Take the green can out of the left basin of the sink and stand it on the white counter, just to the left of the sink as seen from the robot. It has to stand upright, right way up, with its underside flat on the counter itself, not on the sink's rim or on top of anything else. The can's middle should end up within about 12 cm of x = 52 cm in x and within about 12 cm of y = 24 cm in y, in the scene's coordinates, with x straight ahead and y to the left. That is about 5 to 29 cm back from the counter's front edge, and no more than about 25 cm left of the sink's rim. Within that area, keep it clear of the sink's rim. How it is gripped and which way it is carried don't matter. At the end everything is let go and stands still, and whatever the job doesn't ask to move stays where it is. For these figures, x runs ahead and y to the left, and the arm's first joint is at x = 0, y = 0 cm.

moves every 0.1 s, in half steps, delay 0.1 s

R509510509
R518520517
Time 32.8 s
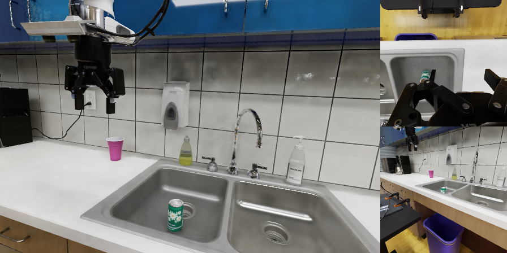C509 R444513358498600502404497528088e415432241

R542546537
R564570557
R590596576
R607614588
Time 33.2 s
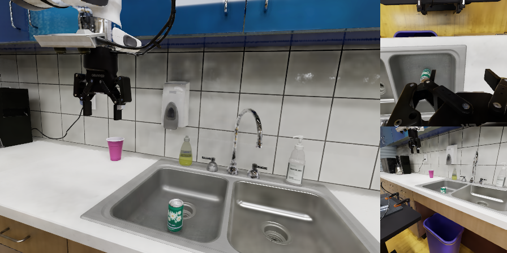C509 R448518363497600503404496529088e417430247

R616622597495498497500
R620622603495496497500
R620622607493496497500
R619622609495496496500
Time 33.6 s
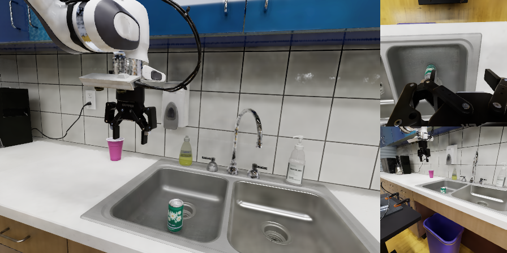C509 R462536374497600503404497529088e423427268

R615626607495496496500
R612630606
R605636600
R600640598
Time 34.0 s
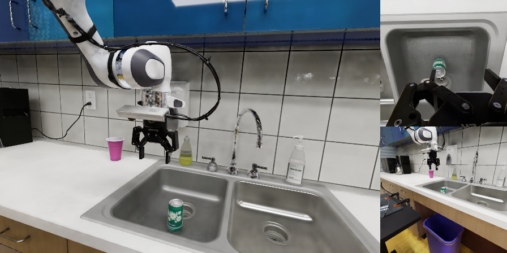C509 R477555387500600500404500529088e432431292

R585636587
R574630577
R554612559
R540596547
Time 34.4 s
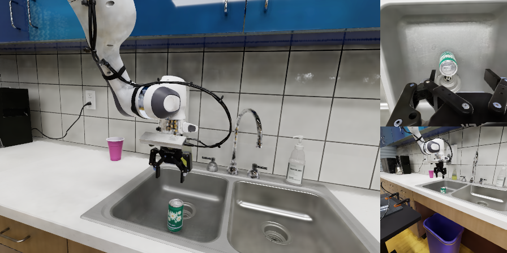C509 R488575396500600499404500529088e439442311

R525568536
R516548527
R509524522
R507508519
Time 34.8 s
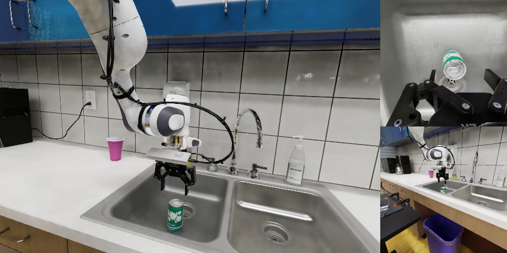C509 R491586399501600498404501528088e443449320

R506498516
R504494515
R504496511
R502500505
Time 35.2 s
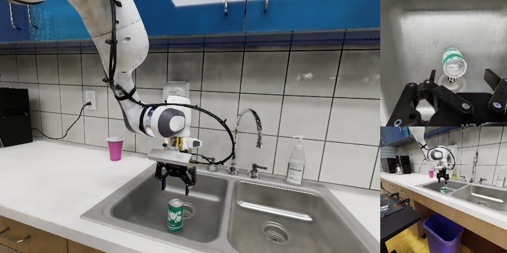C509 R492587401500600499404500528088e443450321

hold
hold
hold
hold
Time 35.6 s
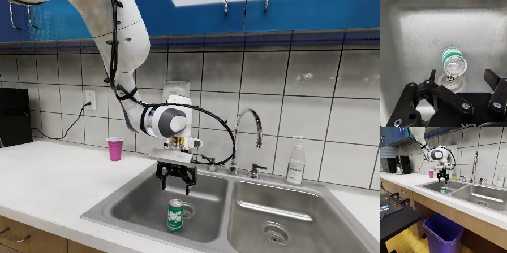C509 R492587402499600500404499528088e444450321

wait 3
R504510502498502499500
R507520503
R509548504496502500500
R509570504
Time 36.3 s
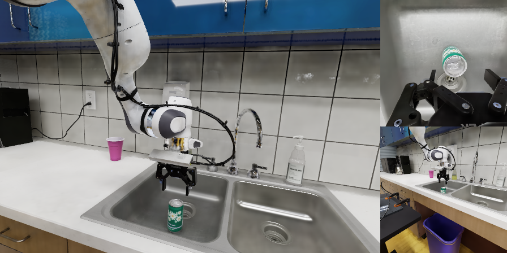C509 R492588402499600500404499527088e444451322

R509584504496502500500
R507590503496500500500
R505578504
R504564506
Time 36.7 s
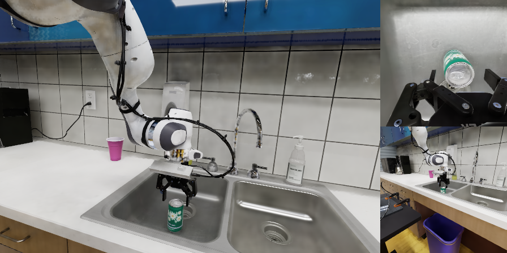C509 R493599401499600497404500528088e446457327

R504544506
R504528506
R502514505
R503504504
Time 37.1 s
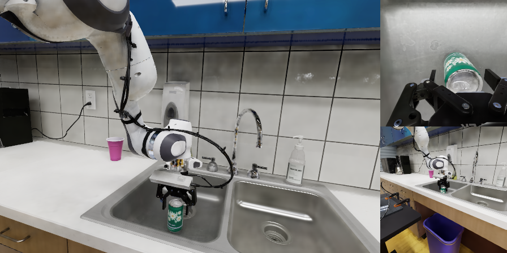C509 R493607402499600497404500528088e448462330

hold
hold
hold
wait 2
R498498499500500500460
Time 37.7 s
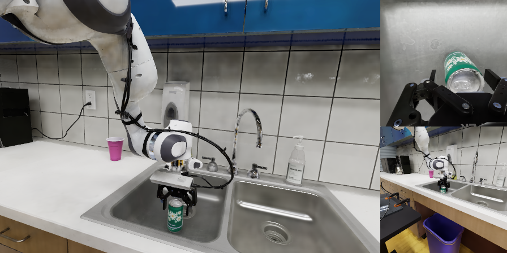C509 R493607402499600497404500528088e448463330

R498498499500500500460
R498498499500500500460
R500498500500500500460
R500498500500500500460
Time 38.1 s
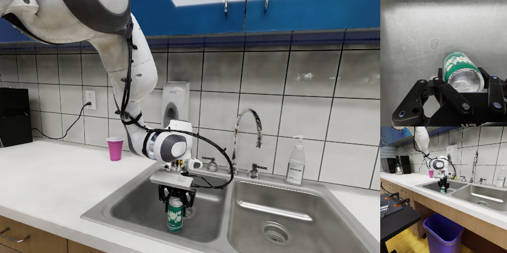C509 R493607402499600497404500528062e448463330

R501500498500500500460
R501500498500500500460
R501500498500500500460
R501500498
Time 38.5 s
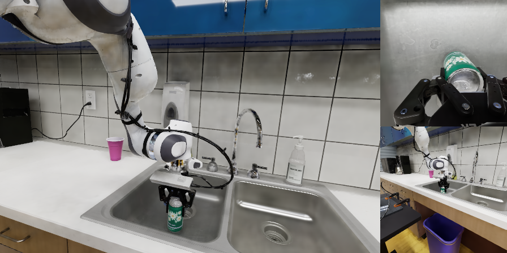C509 R493607402499600497404500528059e448463330

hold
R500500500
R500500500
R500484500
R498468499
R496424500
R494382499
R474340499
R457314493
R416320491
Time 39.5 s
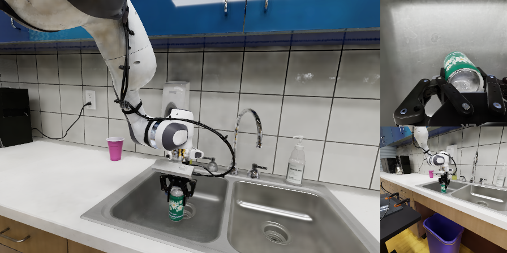C509 R493595405498600499404499527059e446457326

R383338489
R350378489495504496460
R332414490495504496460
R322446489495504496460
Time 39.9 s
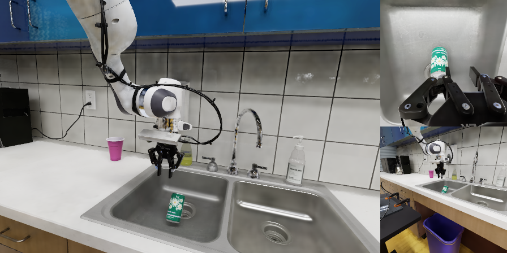C509 R481573409497600500403497526041e439445317

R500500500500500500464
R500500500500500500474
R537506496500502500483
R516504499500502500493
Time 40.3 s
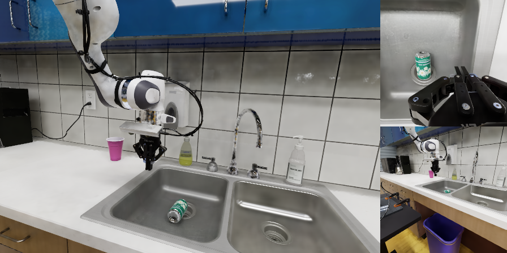C509 R465568411497600501403497525008e433441313

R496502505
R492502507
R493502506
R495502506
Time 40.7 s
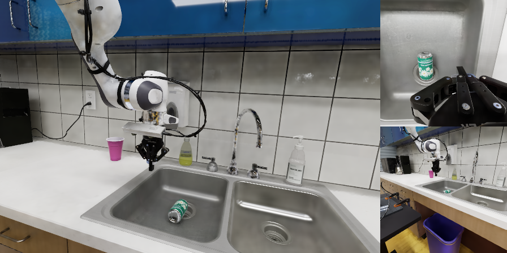C509 R468568410497600501403497525000e434441313

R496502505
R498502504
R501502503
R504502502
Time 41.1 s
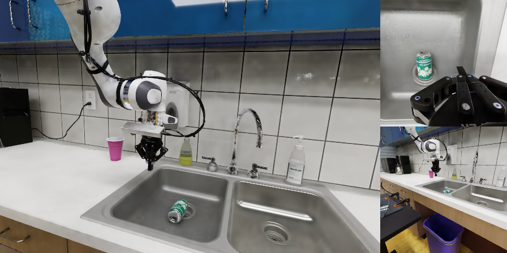C509 R466568411497600501403496525000e434441313

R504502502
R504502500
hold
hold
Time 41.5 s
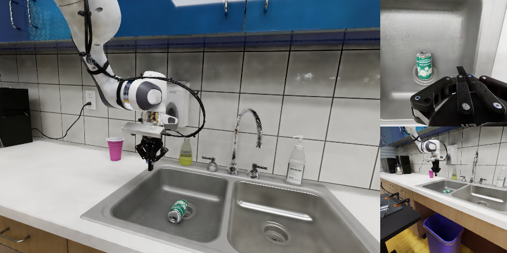C509 R467568411497600501403497525000e434442314

hold
hold
hold
R510498507496502500540
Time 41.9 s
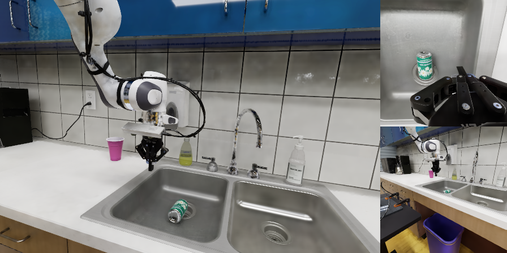C509 R467568411497600501403497525000e434442314

R522498515494502499540
R553504534488500501540
R577508547481500502540
R608528566476500504540
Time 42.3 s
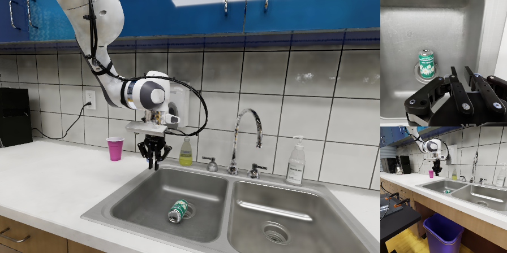C509 R470568414497600500404497527026e435445317

R630548581471498504540
R633582580471496506540
R625608577469494505539
R598626559471494504530
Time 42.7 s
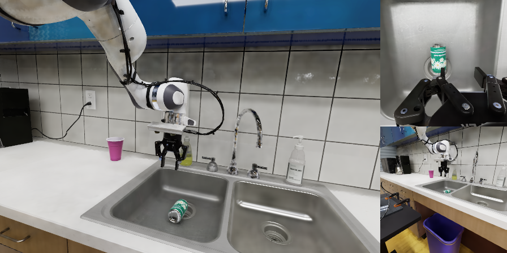C509 R485573422494599488404498529062e442460329

R576624554477494502521
R555596548485492499512
R539574534489494499500
R530550516491494500500
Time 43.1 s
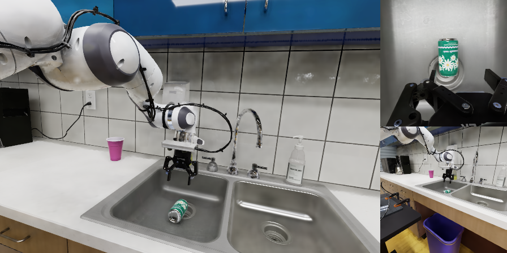C509 R493593427492597476404499529088e449485341

R527534504494496499500
R526516497
R523502493
R522492491
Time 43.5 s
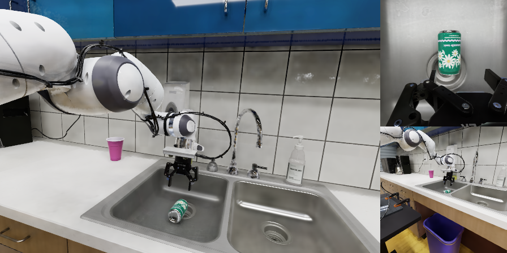C509 R494599430493596475404500528088e451496343

R521490488
R519492487
R520494485
R517496488
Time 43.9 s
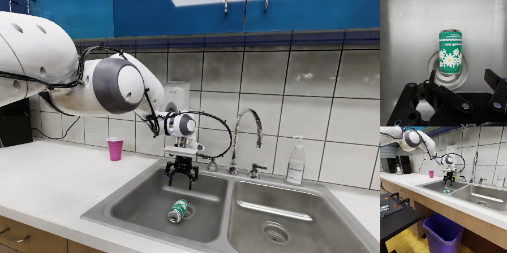C509 R495598430493596474404501528088e451497343

R510500494
hold
R496502500
R493500501
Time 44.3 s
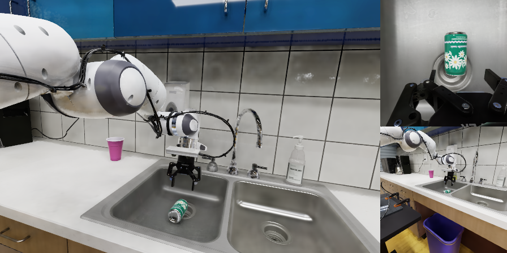C509 R498598428493596473404501528088e452498343

R495498502
hold
hold
hold
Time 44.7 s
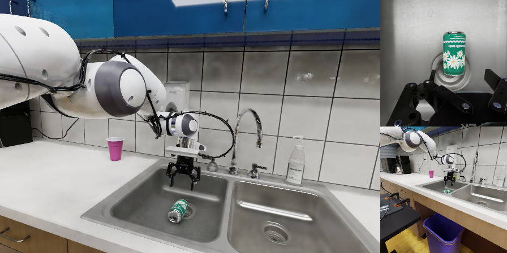C509 R497598429493596473404501527088e452498343

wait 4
R499508497
R501516494
R501532489
R499546484500502500500
R500558482
R499564484
R499564484
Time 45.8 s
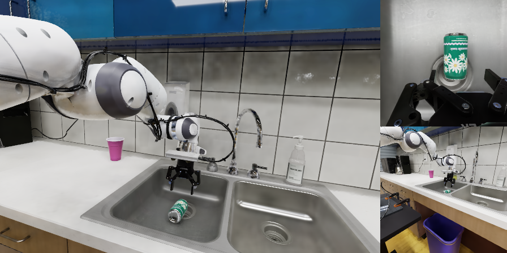C509 R497603426492596472404500527088e452499343

R496564485
R496562485
R496560485
R497554488
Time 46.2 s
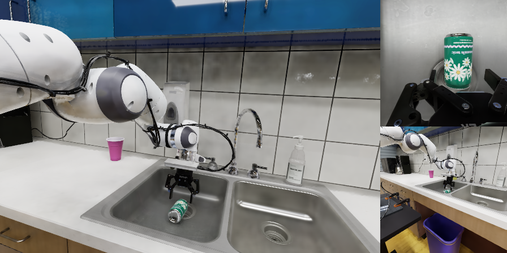C509 R496612424492596472404500527088e453501343

R499548488
R499536493
R500528496
R501518498
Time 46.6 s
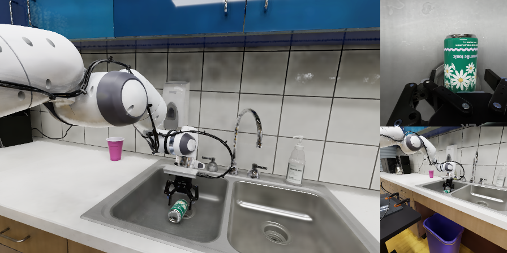C509 R496617422492596472404500527088e453502343

R501514498
R503512499
R503510499
R503510499
R501510498
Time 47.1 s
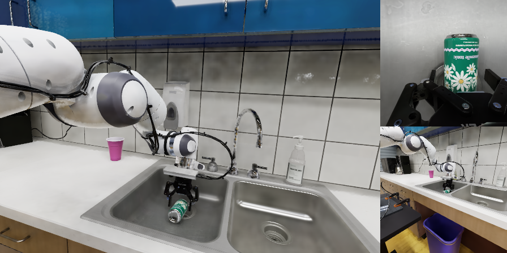C509 R496618422492596472404500527088e453503343

R501508498
R499506497
hold
hold
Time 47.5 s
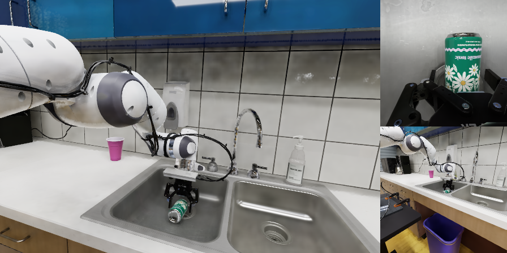C509 R496620422493596473404501527088e453503343

R498494499
R497494501
R498494499
R498494499
R498496499
hold
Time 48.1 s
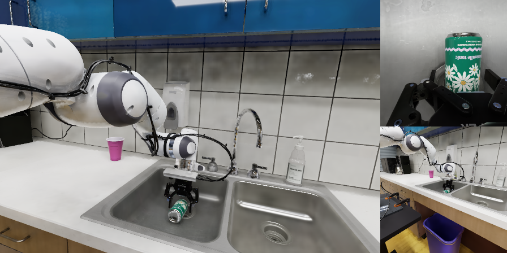C509 R496620422493596473404501527088e453502343

hold
hold
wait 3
R498500499500502500460
R500500500500502500460
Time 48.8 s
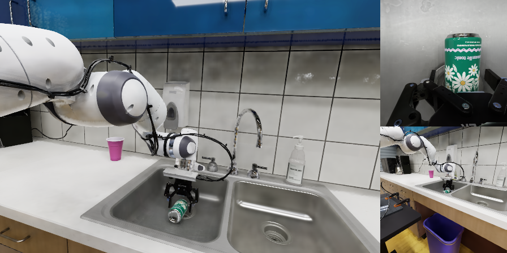C509 R496619422493596473404500528087e453502343

R500500500500502500460
R500500500500502500460
R500500500498502499460
R500500500498502499460
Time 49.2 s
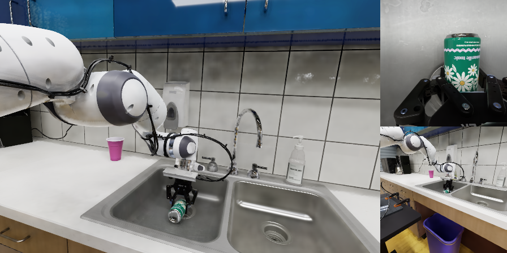C509 R496619422492596473404500528058e453502343

R500500500498502499460
R500500500498500499460
R500500500
hold
